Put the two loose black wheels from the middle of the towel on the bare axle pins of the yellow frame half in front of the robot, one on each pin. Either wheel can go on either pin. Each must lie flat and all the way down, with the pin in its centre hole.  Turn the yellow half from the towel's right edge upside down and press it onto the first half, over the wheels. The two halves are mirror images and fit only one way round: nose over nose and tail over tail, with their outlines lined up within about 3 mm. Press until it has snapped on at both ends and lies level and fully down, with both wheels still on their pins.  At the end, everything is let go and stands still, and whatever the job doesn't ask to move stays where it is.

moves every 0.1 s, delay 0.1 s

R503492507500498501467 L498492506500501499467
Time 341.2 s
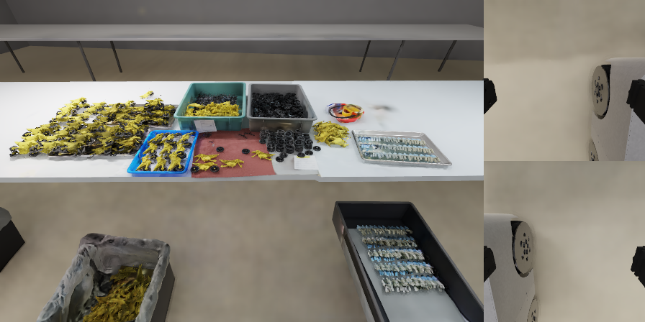C539 R606744234500598519600501497082e610625146 L398741238503597523600497499083e390624146 E500539

R508484515501497502467 L499486510499503497467
R512471524501494504479 L494474520498505494479
R514462530500492506494 L490465527498506492494
R517454536500491508500 L485456534498507491500
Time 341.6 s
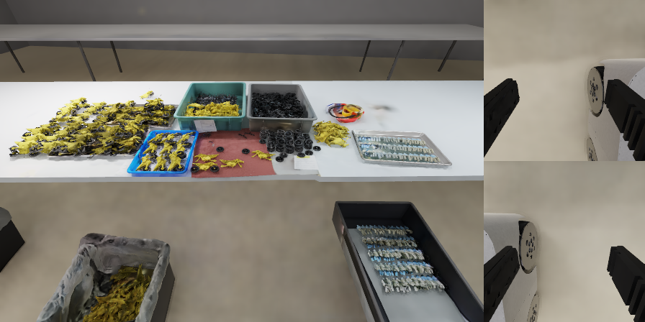C539 R608736239492598518600507504053e619625148 L395733244510597521599491495053e382625150 E500539

R518449539500490509500 L483452536498508491500
R519447542501489508500 L483450538498508491500
R519448541501489508500 L484450537498508490500
R519448540500490509500 L484451538498508490500
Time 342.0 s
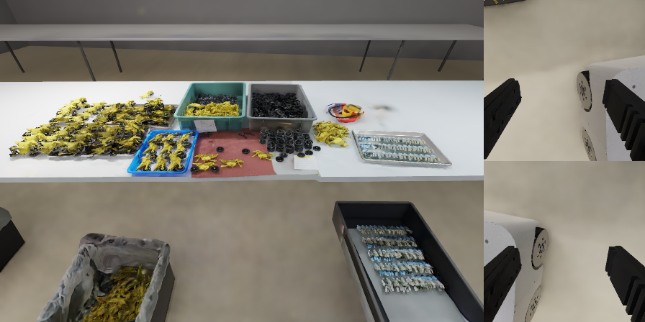C539 R613718253478596516597519516051e638624157 L390715258523596517597479486052e366625160 E500539

R520448540500490509500 L484452537497507490500
R519448541500490509500 L485450538498507491500
R517448541501490508500 L486448540499508491500
R510447541501490507500 L493450540498508492500
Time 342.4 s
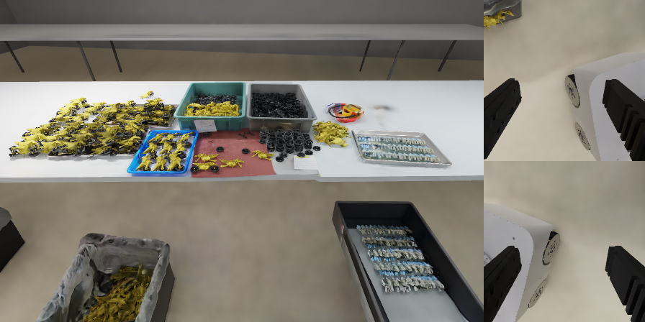C539 R621694270460591510588535532051e656621177 L382690276540591511590463475051e351625181 E500539

R504447541500490507500 L499450541497507493500
R492449542500491504500 L512452540498507496500
R482451541500492502500 L522453541499506499500
R468457537500493499500 L534458538499505502500
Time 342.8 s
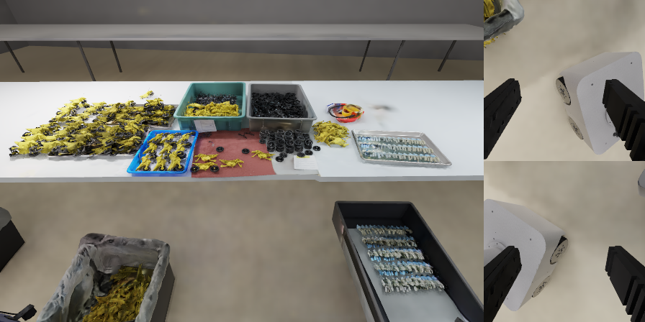C539 R621675285451587505580542543051e664618196 L381672291548588504584456470051e346624202 E500539

R459463534500495496500 L542463535499504505500
R450470528501496494500 L550470530500504508500
R445475525502498492500 L555475527500503509500
R442480521501499491500 L559479523500502510500
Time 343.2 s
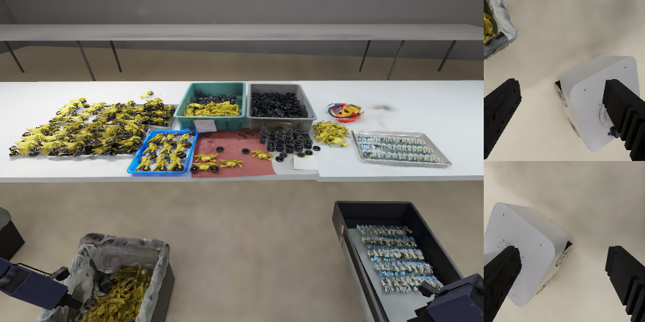C539 R603659298454589500577541548051e660618218 L398657305542591501586461467051e352623226 E500539

R440482520501500491500 L559482522500501511500
R440483520501500491500 L560482522500501511500
R440483519501499491500 L560481521500502511500
R440483519501500491500 L560481521500502511500
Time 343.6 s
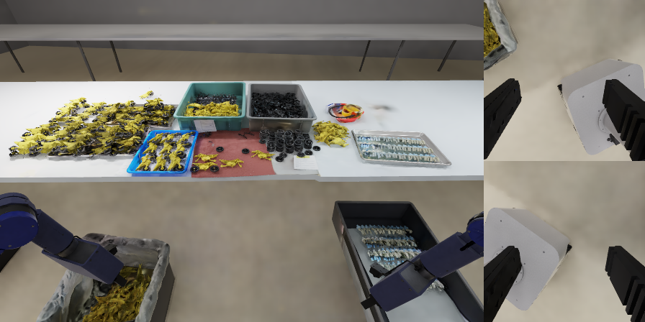C539 R575652307467594499582529549051e640620241 L426647316526597501591476466051e371620249 E500539

R439483519502500491500 L560481521500501512500
R439483518502500491500 L557482520500501511500
R439483518501500491500 L554483519500502510500
R439482518501500491500 L544486515500501508500
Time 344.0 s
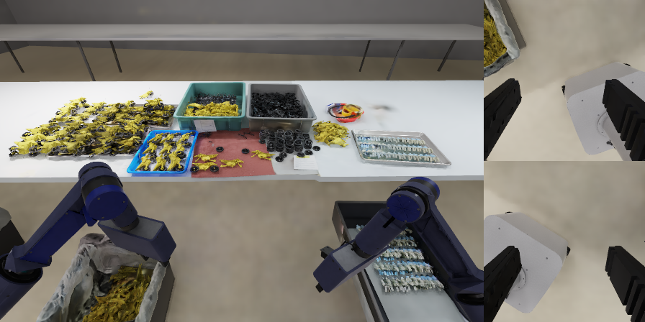C539 R549646314480598499585518549051e616616259 L450640325510599501594491466051e393610267 E500539

R439482518501500491500 L535488511500501507500
R443483517501500492500e445466528 L523493507500501505500e520480515
R446484517501500493500e448464523 L516495505500501503500e511485510
R457487515501500494500 L507499502
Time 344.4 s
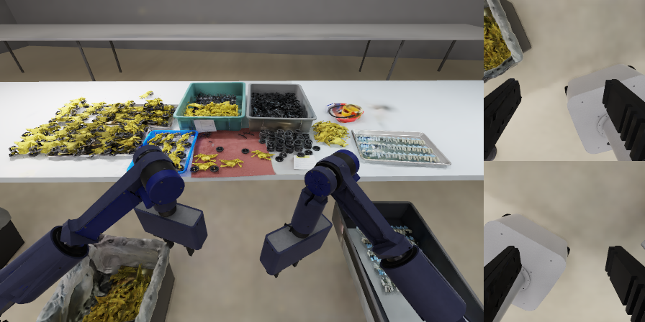C539 R525640320493600498586507550051e591605271 L463635329502600501594499465051e406602275 E500539

R464488511501500495500 L502500499
R477492508501501496500 L500501498
R486494506 L500502499
R494497504 L500502499
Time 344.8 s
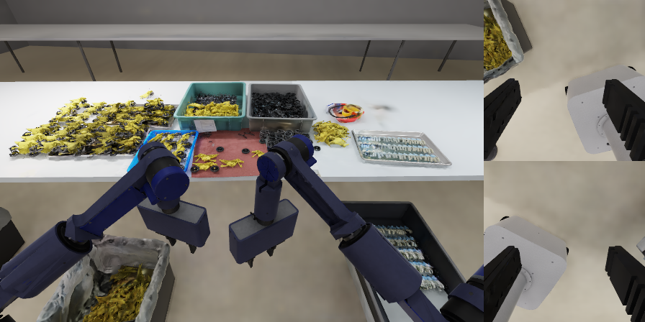C539 R511636323499600498587502550051e577595275 L464635330501600501594499465051e407600276 E500539

R499498503 L500502498
R502499502
R502499502
R502499503
R501499502
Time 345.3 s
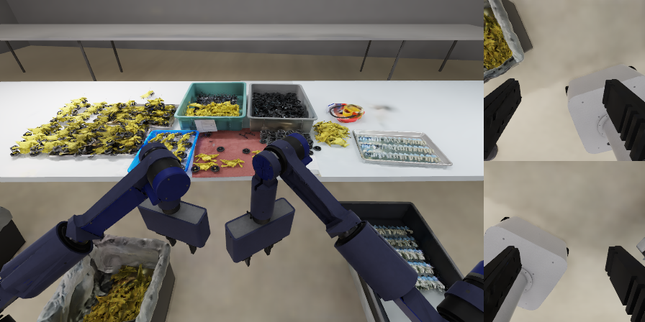C539 R510636324499600499587501550051e576594275 L464635330501600501594499465051e407600276 E500539

hold
B505500500
B510500500
B515501500
B518501500
B519501500
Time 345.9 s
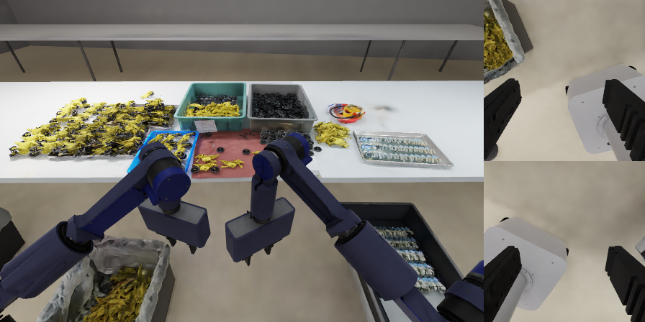C539 R511636324499600499587501550051e576594275 L464635330501600501594499465051e407600276 E500539

B520501500
B520501500
B520501500
B520502500
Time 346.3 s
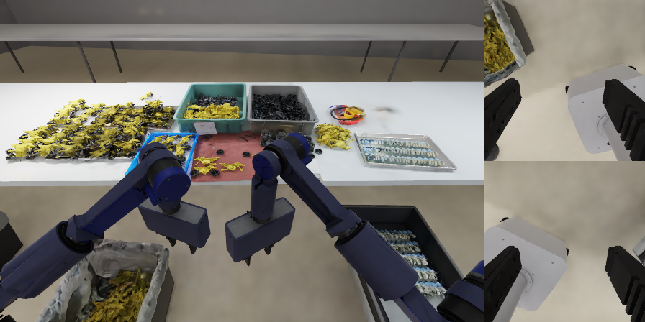C539 R511636324499600499587501550051e576594275 L464635330501600501594499465051e407600276 E500539

B519502500
B519502500
B519502500
B519501500
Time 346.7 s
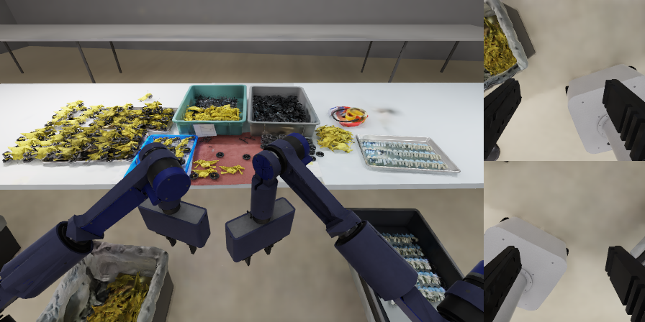C539 R511636324499600499587501550051e576594275 L464635330501600501594499465051e407600276 E500539

B520501500
B520501500
B520501500
B520502500
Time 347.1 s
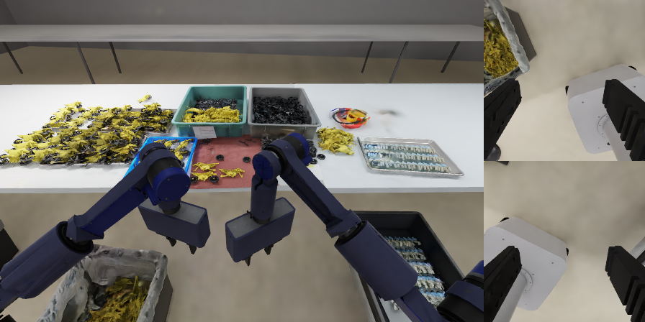C539 R511636324499600499587501550051e576594275 L464635330501600501594499465051e407600276 E500539

B519502500
B519502500
B519502500
B520501500
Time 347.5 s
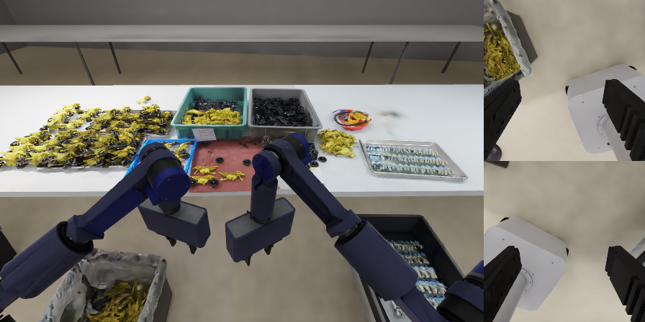C539 R511636324499600499587501550051e576594275 L464635330501600501594499465051e407600276 E500539

B520501500
B520501500
B520502500
B519502500
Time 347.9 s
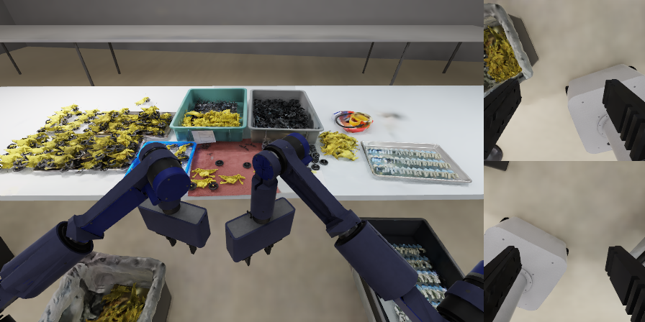C539 R511636324499600499587501550051e576594275 L464635330501600501594499465051e407600276 E500539

B519502500
B519501500
B519501500
B520501500
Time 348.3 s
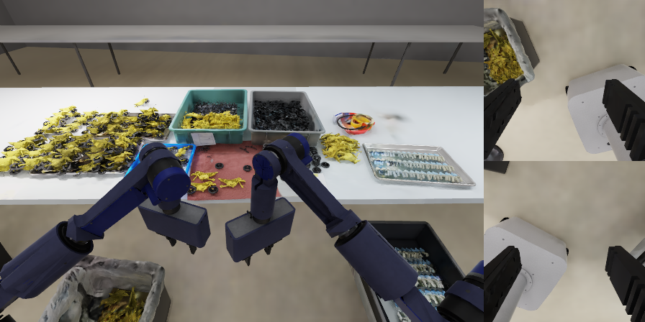C539 R511636324499600499587501550051e576594275 L464635330501600501594499465051e407600276 E500539

B520502500
B520502500
B520502500
B519502500
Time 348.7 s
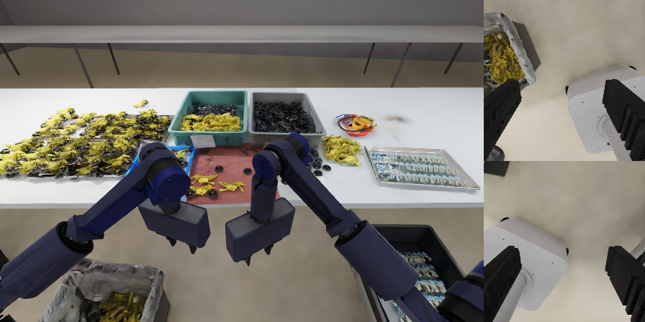C539 R511636324499600499587501550051e576594275 L464635330501600501594499465051e407600276 E500539

B519501500
B519501500
B519501500
B520501500
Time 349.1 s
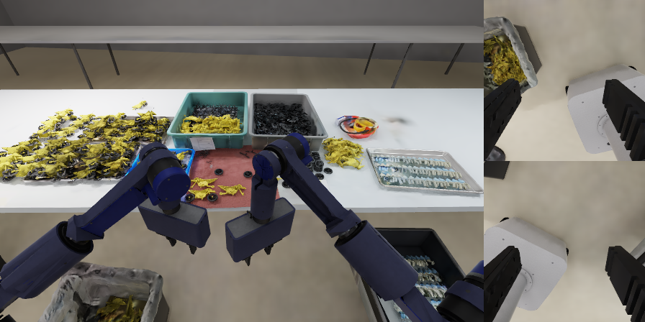C539 R511636324499600499587501550051e576594275 L464635330501600501594499465051e407600276 E500539

B520502500
B520502500
B520502500
B519502500
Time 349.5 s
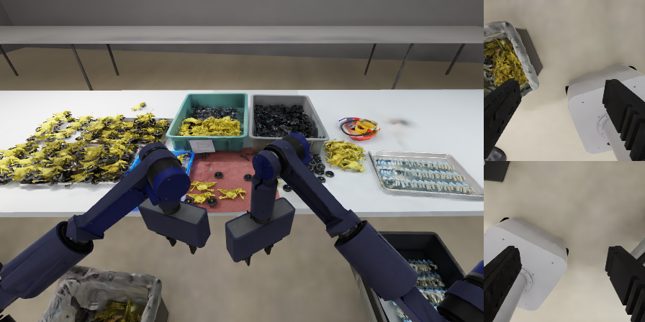C539 R511636324499600499587501550051e576594275 L464635330501600501594499465051e407600276 E500539

B519501500
B519501500
B519501500
B520501500
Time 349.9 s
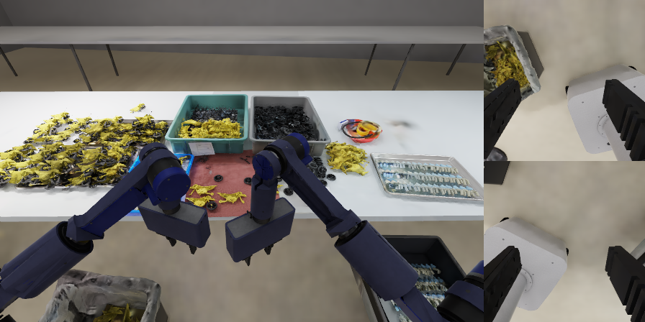C539 R511636324499600499587501550051e576594275 L464635330501600501594499465051e407600276 E500539

B520502500
B520502500
B520502500
B519502501
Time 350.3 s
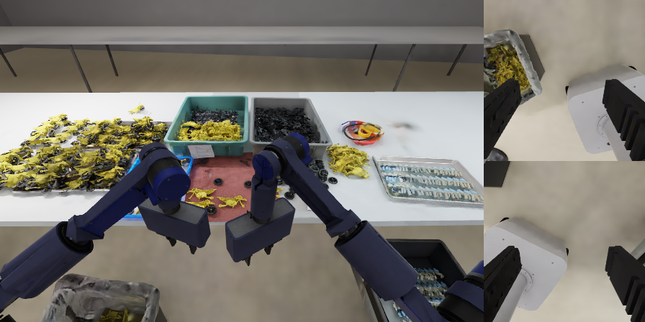C539 R511636324499600499587501550051e576594275 L464635330501600501594499465051e407600276 E500539

B519501500
B519501500
B519501500
B520502500
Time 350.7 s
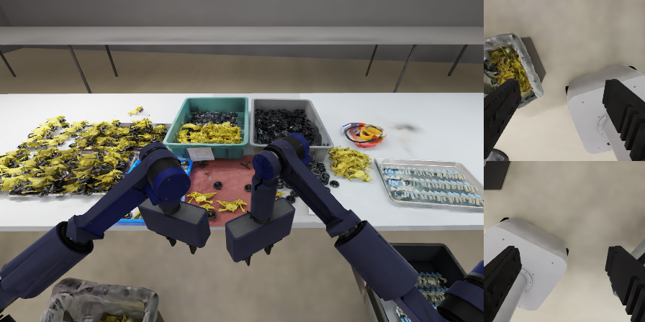C539 R511636324499600499587501550051e576594275 L464635330501600501594499465051e407600276 E500539

B520502500
B520502500
B520502500
B519501500
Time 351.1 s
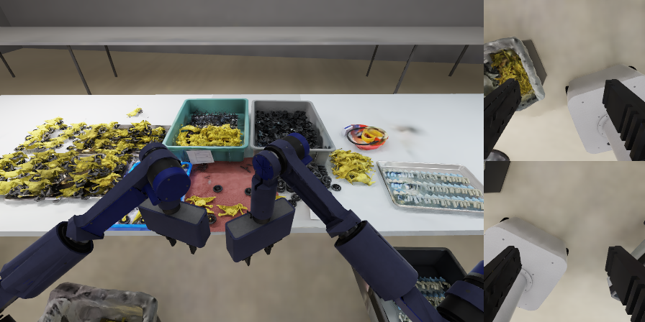C539 R511636324499600499587501550051e576594275 L464635330501600501594499465051e407600276 E500539

B519501500
B519501500
B519501500
B520502500
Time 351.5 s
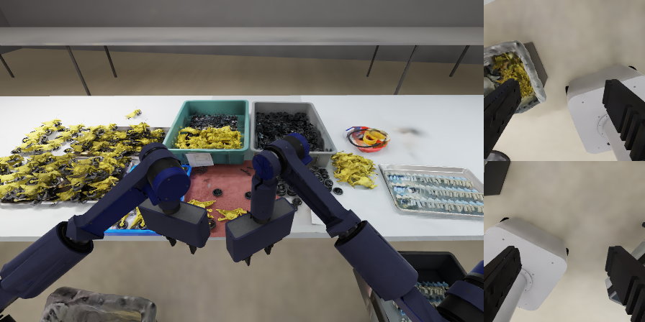C539 R511636324499600499587501550051e576594275 L464635330501600501594499465051e407600276 E500539

B520502500
B520502500
B520502500
B519501500
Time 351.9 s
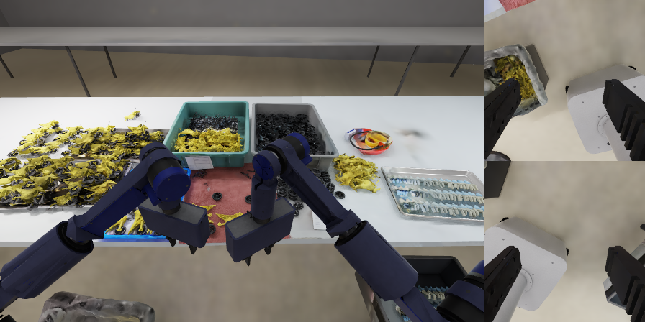C539 R511636324499600499587501550051e576594275 L464635330501600501594499465051e407600276 E500539

B519501500
B519501500
B520502500
B520502500
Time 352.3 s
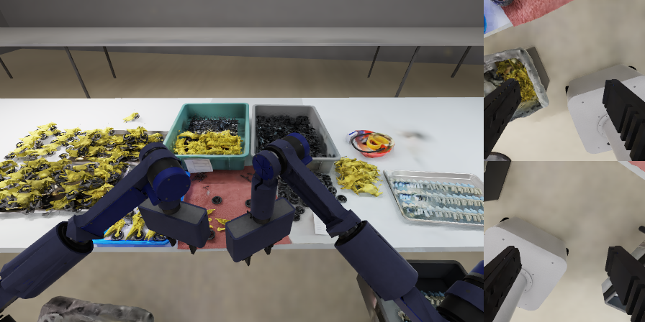C539 R511636324499600499587501550051e576594275 L464635330501600501594499465051e407600276 E500539

B520502500
B520502500
B519501500
B519501500
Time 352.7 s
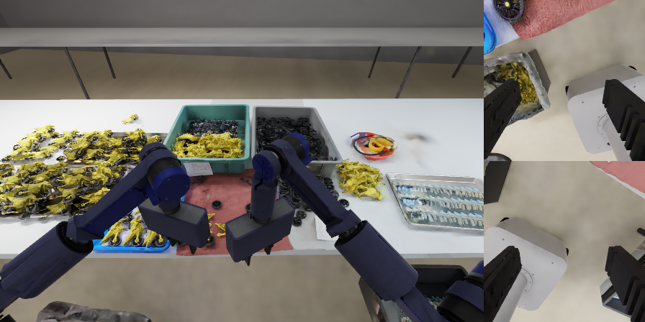C539 R511636324499600499587501550051e576594275 L464635330501600501594499465051e407600276 E500539

B519501500
B519501500
B520502500
B520502500
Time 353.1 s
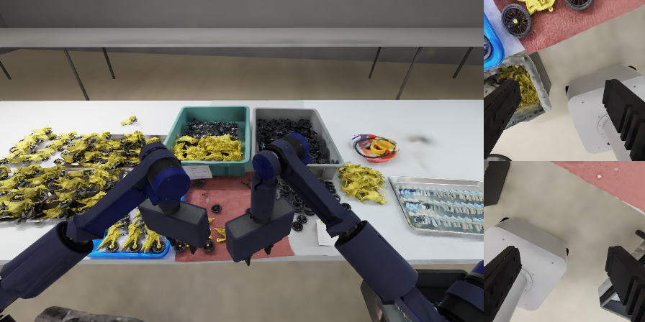C539 R511636324499600499587501550051e576594275 L464635330501600501594499465051e407600276 E500539

B520502500
B520502500
B519501500
B519501500
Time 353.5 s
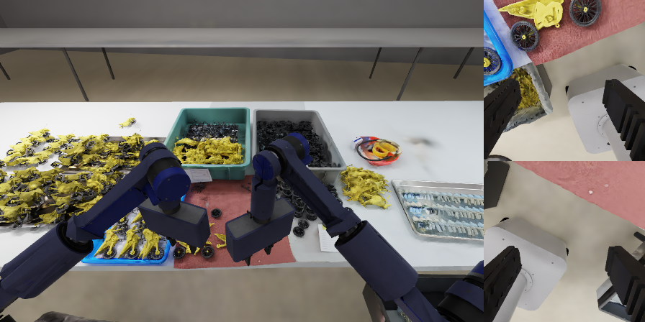C539 R511636324499600499587501550051e576594275 L464635330501600501594499465051e407600276 E500539

B519501500
B520502500
B520502500
B520502500
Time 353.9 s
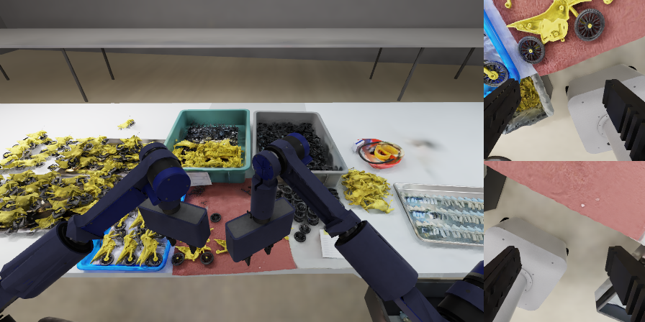C539 R511636324499600499587501550051e576594275 L464635330501600501594499465051e407600276 E500539

B520502500
B519501500
B519501500
B519501500
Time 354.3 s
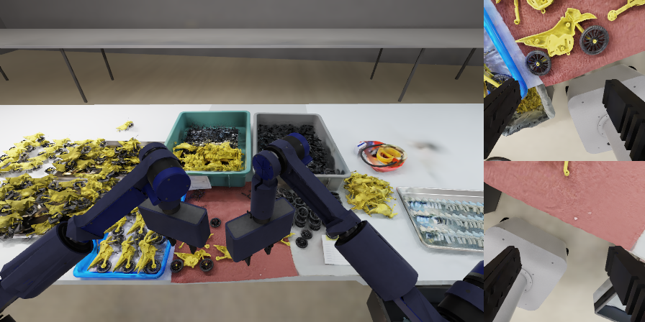C539 R511636324499600499587501550051e576594275 L464635330501600501594499465051e407600276 E500539

B519502500
B520502500
B520502500
B520501500
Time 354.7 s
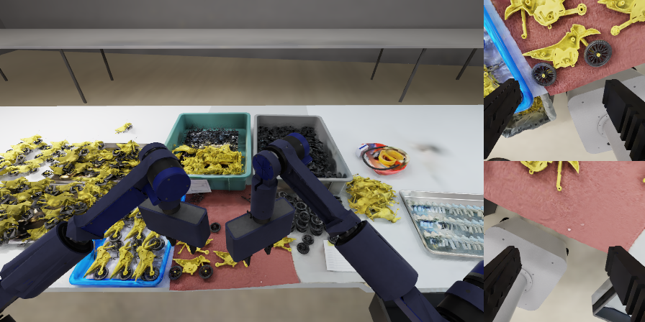C539 R511636324499600499587501550051e576594275 L464635330501600501594499465051e407600276 E500539

B520501500
B519501500
B519502500
B519502500
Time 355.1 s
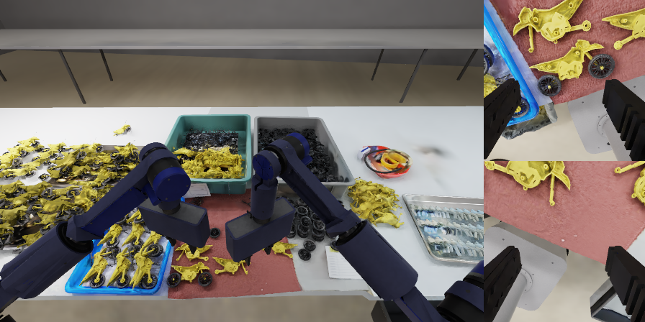C539 R511636324499600499587501550051e576594275 L464635330501600501594499465051e407600276 E500539

B519502500
B520502500
B520501500
B520501500
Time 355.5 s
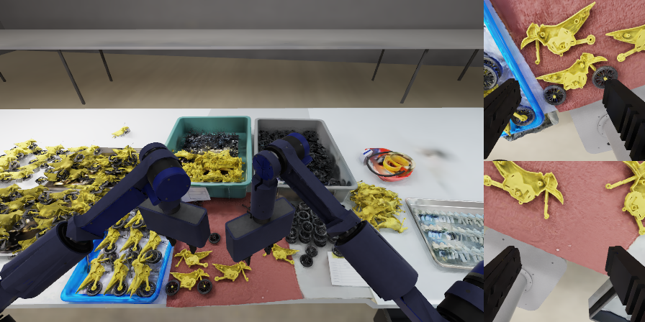C539 R511636324499600499587501550051e576594275 L464635330501600501594499465051e407600276 E500539

B520501500
B519501500
B519502500
B519502500
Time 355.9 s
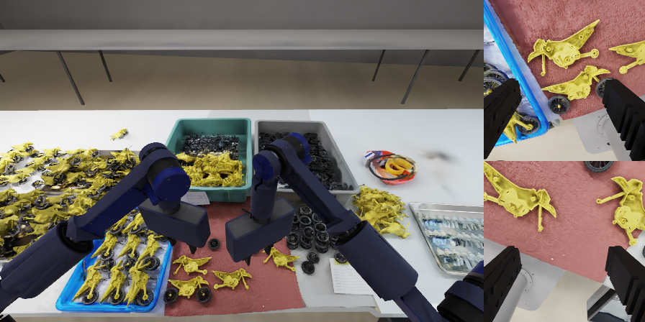C539 R511636324499600499587501550051e576594275 L464635330501600501594499465051e407600276 E500539

B519502500
B520502500
B520501500
B520501500
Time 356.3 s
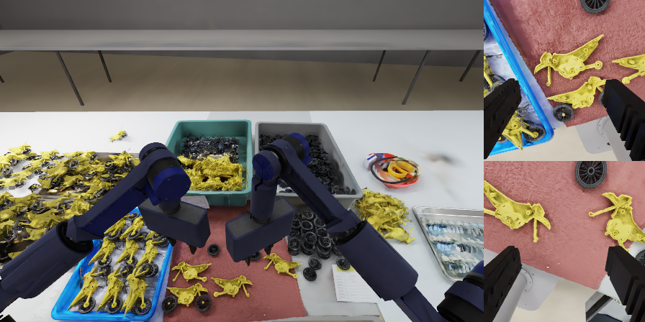C539 R511636324499600499587501550051e576594275 L464635330501600501594499465051e407600276 E500539

B520501500
B520502500
B519502500
B519502500
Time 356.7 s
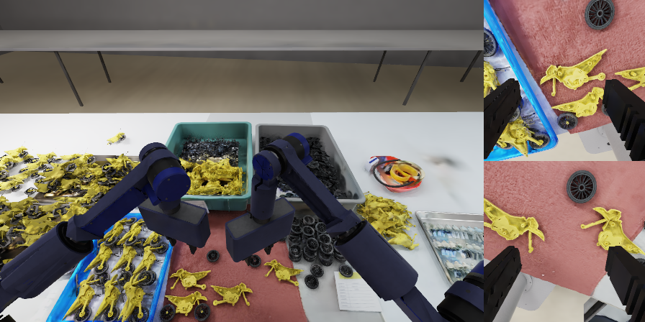C539 R511636324499600499587501550051e576594275 L464635330501600501594499465051e407600276 E500539

B519502500
B519501500
B520501500
B520501500
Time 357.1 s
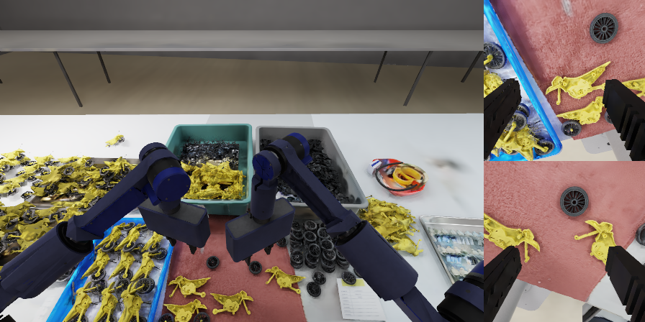C539 R511636324499600499587501550051e576594275 L464635330501600501594499465051e407600276 E500539

B520501500
B520502500
B514502500
B509501500
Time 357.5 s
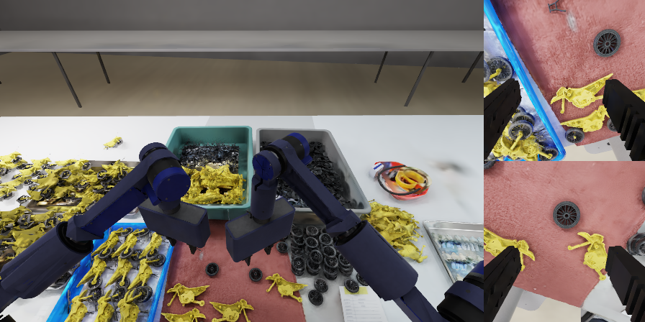C539 R511636324499600499587501550051e576594275 L464635330501600501594499465051e407600276 E500539

hold
hold
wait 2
R501510499500499499500
R502519499
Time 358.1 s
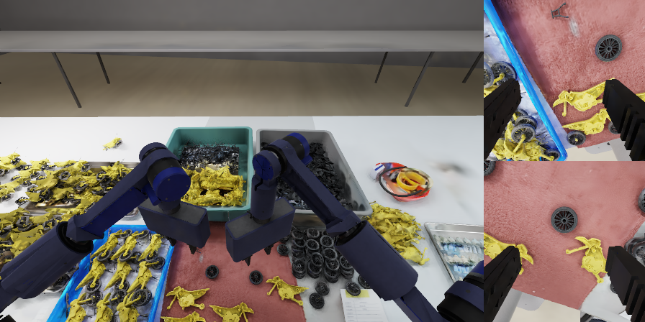C539 R511636324500600499587501550051e576594275 L464635330501600501594499465051e407600276 E500539

R502529499
R501537499
R501536498
R501531498
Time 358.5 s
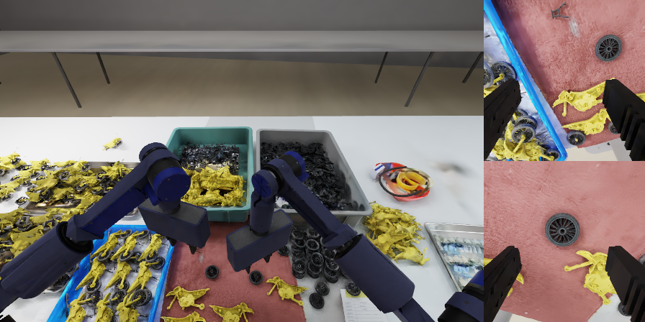C539 R511648324500600500587500550051e577598273 L464635330501600501594499465051e407600276 E500539

R501522499
R501514499
R500507499
R500502500
